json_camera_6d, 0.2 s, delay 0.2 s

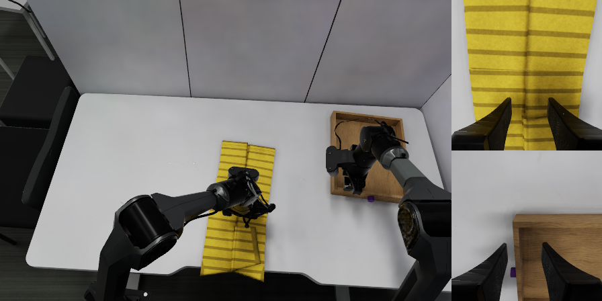R 349 86 972, -1 53 85, 16 -84 52, 41. L 41 172 950, 0 41 91, 99 13 -6, 43. Camera 960, 0 -49 -87
{"right": {"position": [0.349, 0.086, 0.972], "rotation": [-0.988, -0.137, 0.074, 0.156, -0.838, 0.522], "gripper": 0.041}, "left": {"position": [0.041, 0.172, 0.950], "rotation": [0.141, -0.903, 0.405, 0.990, 0.128, -0.059], "gripper": 0.043}}

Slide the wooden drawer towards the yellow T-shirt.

{"right": {"position": [0.379, 0.099, 0.967], "rotation": [-0.988, -0.135, 0.073, 0.153, -0.843, 0.516], "gripper": 0.042}, "left": {"position": [0.041, 0.172, 0.950], "rotation": [0.141, -0.903, 0.405, 0.990, 0.128, -0.059], "gripper": 0.044}}
